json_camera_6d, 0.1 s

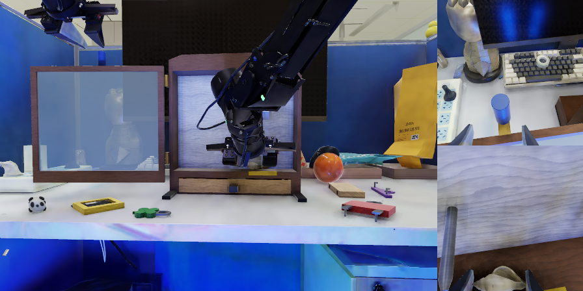R 74 41 603, 19 48 86, 98 0 -21, 37. L -256 -208 566, 10 39 91, 99 1 -12, 35. Camera 124, 0 -100 -3
{"right": {"position": [0.074, 0.041, 0.603], "rotation": [0.107, -0.878, 0.468, 0.977, 0.005, -0.214], "gripper": 0.037}, "left": {"position": [-0.256, -0.208, 0.566], "rotation": [0.054, -0.919, 0.391, 0.993, 0.008, -0.118], "gripper": 0.035}}

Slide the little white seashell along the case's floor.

{"right": {"position": [0.085, 0.037, 0.607], "rotation": [0.112, -0.882, 0.457, 0.976, 0.012, -0.216], "gripper": 0.031}, "left": {"position": [-0.256, -0.208, 0.566], "rotation": [0.054, -0.919, 0.392, 0.993, 0.008, -0.118], "gripper": 0.036}}
